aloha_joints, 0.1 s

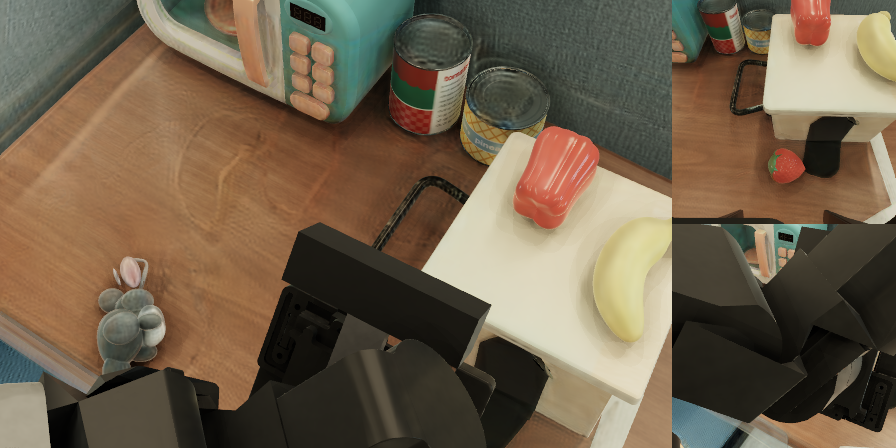R joints -41 51 24 -23 -32 -33, 209 -91 69, 75 4 -66, 6 -100 0, 68. Camera 28 -185 597, 47 31 -83, 55 -84 0
[-0.723, 0.895, 0.418, -0.410, -0.559, -0.573, 0.91]

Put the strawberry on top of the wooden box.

[-0.602, 1.100, 0.443, -0.122, -0.498, -0.499, 0.91]
